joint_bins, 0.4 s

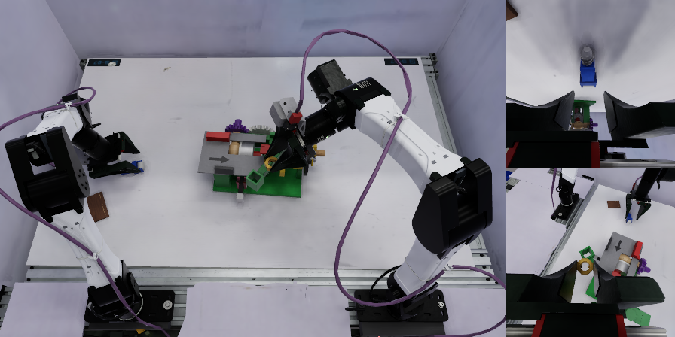R joints 27 98 88 -61 -67 -72, 255 -18 244, -32 88 -36, 94 34 1, 30. L joints 19 117 82 -56 15 -81, 373 352 41, 6 -25 -97, 98 18 1, 56. Camera -155 3 955, 48 2 -88, 0 -100 -2

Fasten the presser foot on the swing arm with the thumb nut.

128 128 128 128 128 128 1 126 131 125 135 128 126 174
